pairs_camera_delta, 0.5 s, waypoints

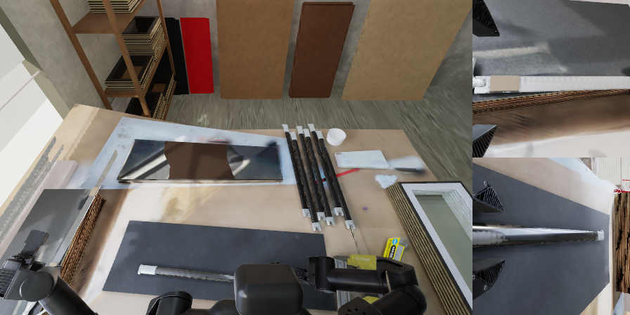R 53 546 1059, -86 27 44, 9 -76 64, 61. L -746 419 915, -32 31 90, 92 32 22, 103. Camera 1185, 0 -65 -76

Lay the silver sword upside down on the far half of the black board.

R: position x=-1 y=-25 z=-29 rotation rx=-0.2 ry=+0.1 rz=-0.2 grip=+1 | L: position x=+0 y=+0 z=+0
